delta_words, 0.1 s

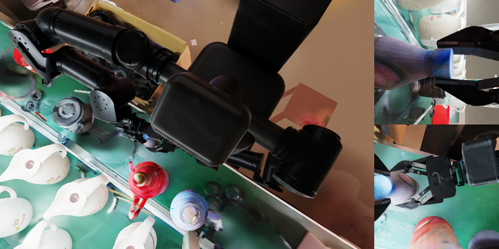R -175 859 191, 15 99 -5, -32 0 -95, 31. L -173 957 190, -98 17 12, 12 0 99, 58. Camera 1076, 0 96 27, 100 0 0

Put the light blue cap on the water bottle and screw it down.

R right 1 near 1 open 33 L right 0 tipaway 0 open 28
